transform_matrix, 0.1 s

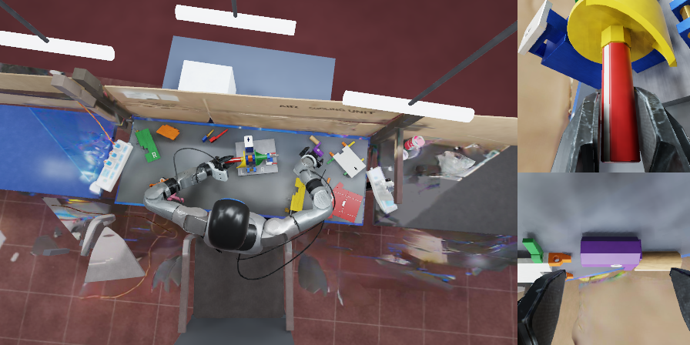R 360 -280 44, 53 -35 -77, 56 83 1, 68. L 275 76 71, 57 -75 -34, -68 -18 -71, 19. Camera 55 -72 1270, 15 2 -99, 15 -99 0
right matrix: -0.635 0.558 0.534 0.360 0.435 0.830 -0.350 -0.280 -0.639 0.010 -0.770 0.044; gripper: 0.068
left matrix: -0.470 -0.677 0.566 0.275 -0.637 -0.184 -0.749 0.076 0.611 -0.713 -0.345 0.071; gripper: 0.019

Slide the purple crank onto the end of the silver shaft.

right matrix: -0.635 0.560 0.532 0.367 0.432 0.828 -0.356 -0.288 -0.640 0.004 -0.768 0.034; gripper: 0.069
left gripper: 0.000
